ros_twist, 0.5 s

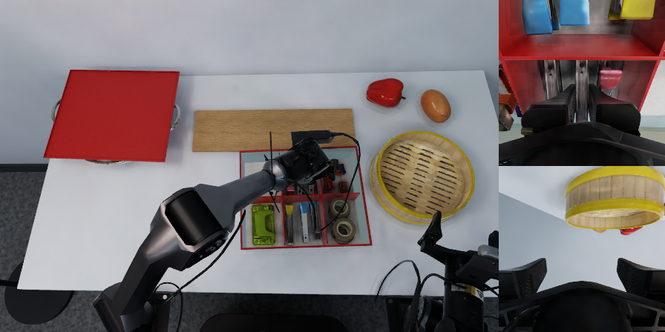R 169 -360 155, 89 -35 -29, 37 93 -1, 98. L 323 -57 27, 20 1 -98, -4 100 0, 12. Camera 10 15 854, 38 6 -92, 2 -100 -5

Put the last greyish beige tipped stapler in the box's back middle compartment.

right_twist: {linear: {x: 0.000, y: 0.000, z: 0.000}, angular: {x: 0.00, y: 0.00, z: 0.00}}
right_gripper: {position: 0.099}
left_twist: {linear: {x: -0.001, y: -0.001, z: 0.026}, angular: {x: 0.01, y: 0.00, z: 0.00}}
left_gripper: {position: 0.027}
